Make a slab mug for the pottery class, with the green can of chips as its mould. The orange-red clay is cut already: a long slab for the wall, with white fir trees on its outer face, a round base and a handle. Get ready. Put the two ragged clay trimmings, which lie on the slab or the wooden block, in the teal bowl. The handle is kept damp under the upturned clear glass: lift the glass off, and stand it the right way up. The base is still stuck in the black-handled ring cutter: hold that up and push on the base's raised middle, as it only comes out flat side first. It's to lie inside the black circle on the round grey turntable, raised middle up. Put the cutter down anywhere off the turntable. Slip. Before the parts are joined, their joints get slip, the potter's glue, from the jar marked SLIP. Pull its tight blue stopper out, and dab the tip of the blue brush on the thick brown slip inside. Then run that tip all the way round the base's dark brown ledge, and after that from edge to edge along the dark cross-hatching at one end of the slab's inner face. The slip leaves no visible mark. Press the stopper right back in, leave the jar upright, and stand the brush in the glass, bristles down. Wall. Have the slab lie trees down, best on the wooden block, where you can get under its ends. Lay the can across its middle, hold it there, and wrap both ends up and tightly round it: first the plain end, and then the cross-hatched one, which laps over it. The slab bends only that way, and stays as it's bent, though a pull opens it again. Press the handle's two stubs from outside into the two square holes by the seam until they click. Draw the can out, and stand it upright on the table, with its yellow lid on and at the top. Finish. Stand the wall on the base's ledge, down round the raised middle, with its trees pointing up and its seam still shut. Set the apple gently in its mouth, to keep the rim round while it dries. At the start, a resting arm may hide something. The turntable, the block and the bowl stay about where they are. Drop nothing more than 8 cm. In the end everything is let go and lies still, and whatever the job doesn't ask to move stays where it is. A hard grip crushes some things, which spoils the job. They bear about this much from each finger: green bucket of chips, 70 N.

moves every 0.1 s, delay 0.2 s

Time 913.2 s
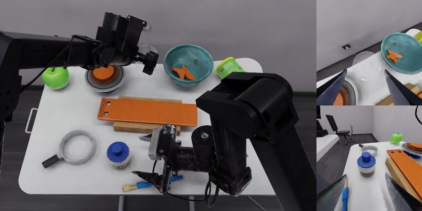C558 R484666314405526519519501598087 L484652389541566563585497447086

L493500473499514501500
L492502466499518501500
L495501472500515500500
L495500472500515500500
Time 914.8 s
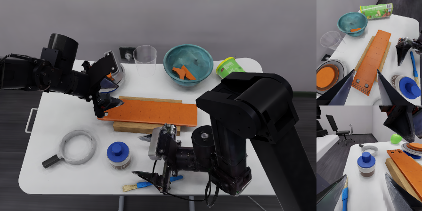C558 R484666314405526519519501598087 L471649348571568521530499404050

L491503460498519499500
L493502466497516499500
L493502465497516499500
L493501464498517499500
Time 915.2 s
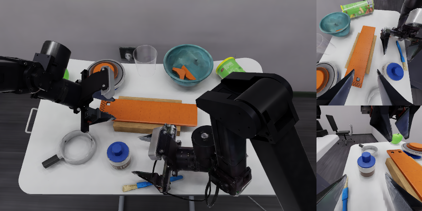C558 R484666314405526519519501598087 L467650338573568507510499401050

L494501465497515499500
L494501469497513499500
L495501472497512498500
L496501473496510498500
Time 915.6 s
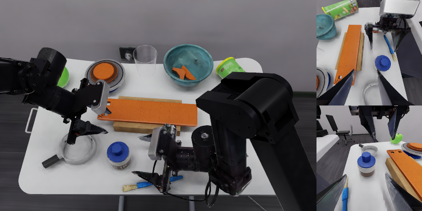C558 R484666314405526519519501598087 L464650329572569494492500400050

L497500477496508498500
L498499480496507498500
L499499483496505498500
L499499484496505498500
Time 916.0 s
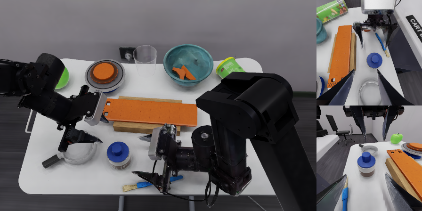C558 R484666314405526519519501598087 L462651323571569486481499402050

L499499484496505499500
L498499483496505499500
L498499484496504498500
L499499487497502498500
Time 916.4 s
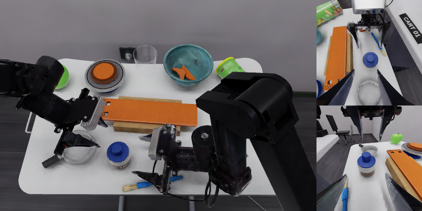C558 R484666314405526519519501598087 L462651320570569482476499403050

L500499489496501499500
L501499491496501499500
L501499492496500499500
L501499492496500499500
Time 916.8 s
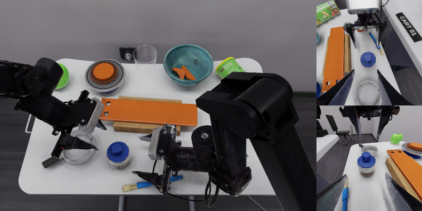C558 R484666314405526519519501598087 L461651319570569481473500404050

L501499491496500499500
L501499491496500499500
L500500491496500499500
L500500491496500499500
L501500492496500499500
L501500492496500499500
L500500492496500499500
L501500492496500499500
L501499492496500499500
L501499492496500499500
L501500492496500499500
L501500492496500499500
L500500492496500499500
L500500492496500499500
L501499492496500499500
L501499492496500499500
L501500492496500499500
L501500492496500499500
L500500492496500499500
L501499492496500499500
R490502502 L508507490495500498500
R480505504 L516514488494501498500
R485506502 L513512488495500498500
R488507502 L512510489495500498500
R486506503 L512509490495499498500
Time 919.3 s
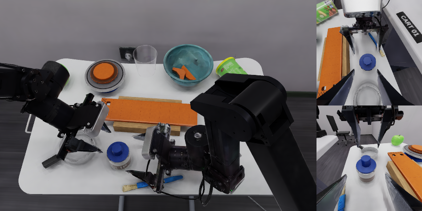C558 R479667314405525518519500598087 L464653318570569479472499404050

R484506503 L513510490495500498500
R488506502 L510509490495500498500
R491506502 L508507490495500498500
R494504501 L506505490495500499500
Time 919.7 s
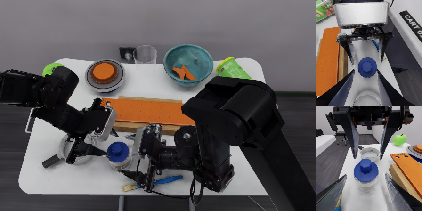C558 R474668315405525518519500598087 L468657317570568479472499404050

R494503501 L505504490495500499500
R494503502 L505505490495500499500
R493504502 L505506490495500499500
R493504502 L505506490495500499500
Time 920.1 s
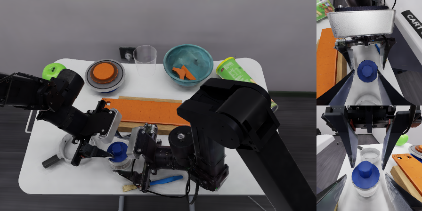C558 R471669315405526518519500598087 L470659317570568479472498404050

R495503501 L503504490496500499500
R498502500499501500460 L501502490496500499500
R500502500499501500460 L500501491496500499500
R500501500499501500471 L500500492496500499500
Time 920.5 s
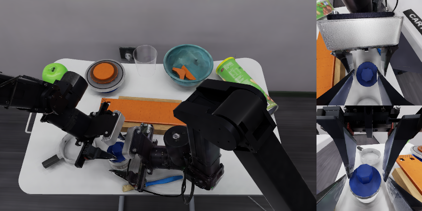C558 R469670316405526518519500598080 L471660316570568479473498404050

R500500501500500500486 L500500492496500499500
R500500500500500500486 L500500491496500499500
R500500500500500500486 L500500491496500499500
L500500492496500499460
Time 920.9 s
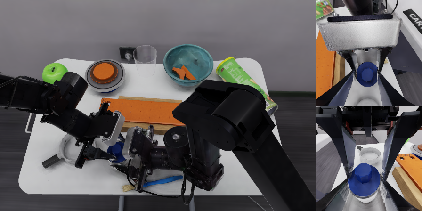C558 R469671316405526519520501598060 L471660316570568479473498404050

L500500492496500499460
L500500492496500499463
L500500494497500499475
L500500494497500499475
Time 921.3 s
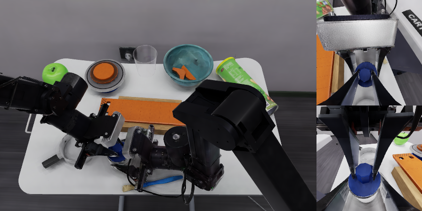C558 R469671316405526519520501598060 L471660315571567478473497404025

L500500494497500499475
L500500494497500499490
L500500494497500499490
L500500494497500499490
L500500494497500500490
L500500494497500500490
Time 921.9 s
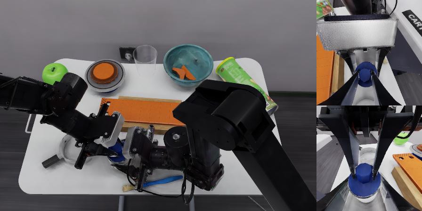C558 R469671316405526519520501598060 L471660315571567478473497404025

L500500494497500500490
L500500495497500500490
L500500494497500500490
L500500494497500500490
L500500494497500500490
L500500494497500500490
L500500494497500500490
L500500495
L501500495
L501500496
L500500496
L500500496
L501500496
L501500496
L501500496
L500500496
L500500496
L500500496
L501500496
L501500496
L501500497
L500500497
L501500497
L500500497
L501500497
L501500497
L501498497
R500501501 L500497497
R500502501 L500494497
R500503502 L501491498
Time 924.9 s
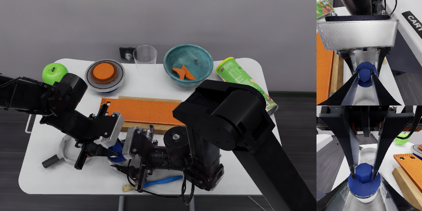C558 R469671316405526518519501598060 L471660315571567478474496404025

R501503504 L502488500
R503504506500503499490 L503486502501501498490
R504504507499504499490 L505482503502501496490
R504504507500504499490 L503483504502501497490
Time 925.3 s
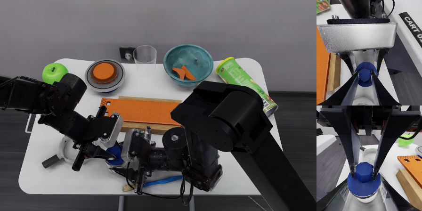C558 R468671314404525515516501599060 L470659313569568476474492404025

R504503507500504499490 L501483507503500499490
R504502507500504498490 L500484507504500500490
R504501507499504498490 L500486507504500500490
R504501507499504498490 L500489506503500500490
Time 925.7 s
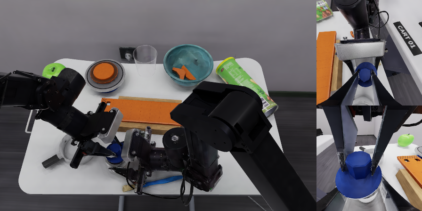C558 R467671314404524515516501599060 L471653313571566474473492404025

R504500507500504499490 L500491507503500500490
R504500506500503499490 L500491507504500500490
R504500506500503499490 L500491507504500500490
R504500506500503499490 L500490507504500500490
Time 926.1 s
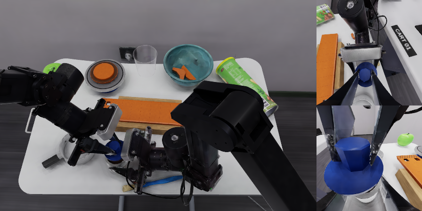C558 R468671314404525516517501599060 L471650312571566474473491404025

R503500506500503499490 L500493507504500500490
R503500506 L500495507504500500490
R503500506 L500498507503500500490
R503500506 L500498507504500500490
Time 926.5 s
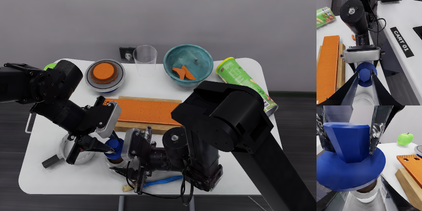C558 R468671314405525516517501599060 L471647312571566474473492404025

R503500506 L500498508504500500490
R503500506 L500498508504500500490
R502500504 L500498508504500500490
R501500503 L500499507504500500490
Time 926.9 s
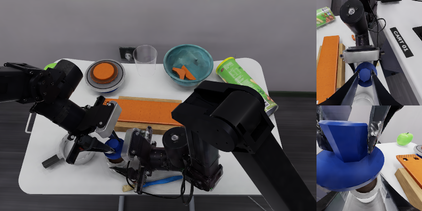C558 R468671315405526517518501598060 L471647312571566474472491404025

R501500502 L500499507504500500490
R501500502 L499499506503500500490
R501500502 L499499506503500500490
R501500502 L500499506503500500490
R501500502 L500500505503500500490
R501500502 L499500505503500500490
L499500506503499500490
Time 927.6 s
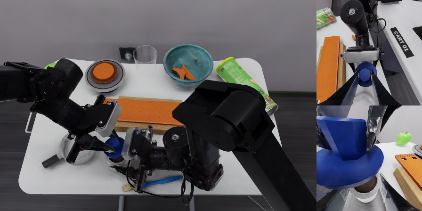C558 R468671315405526517518501598060 L472647313571566474472492404025

L499500506503500500490
L500500505
L500500505
L499500505
L499500505
L499500505
L499500505
L499500505
L499500505
L500500505
L500500504
L500500504
L499500503
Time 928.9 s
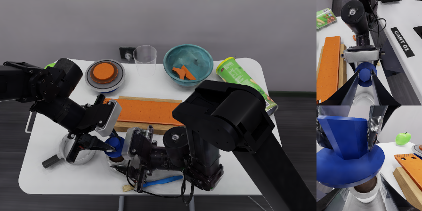C558 R468671315405526518519501598060 L472647313571566475472493404025

L499500503
R500500500500500500529 L494498504502497501490
R500500500500500500529 L489496505501494501490
R499499499500499501521 L477492507501488501490
R498499496 L468490508501484501490
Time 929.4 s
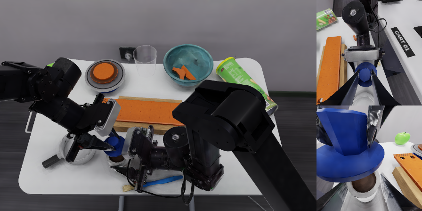C558 R469671316406527520521501598075 L471646314572566476474494404025

R498499496 L477493506500489501490
R498499496 L477493505500489502490
R498499496 L471491506500486502490
R499499496 L473491507501487502490
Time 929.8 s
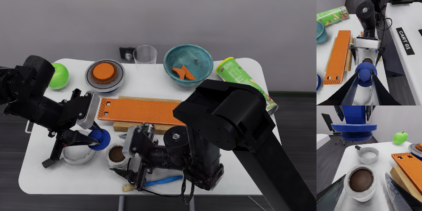C558 R469671317406527521522501598087 L462643316574566489489495401025

R499499496 L472492507500487502490
R499499497 L468491508500484502490
R499500497 L472491507500486502490
R505496496 L473491507500487502490
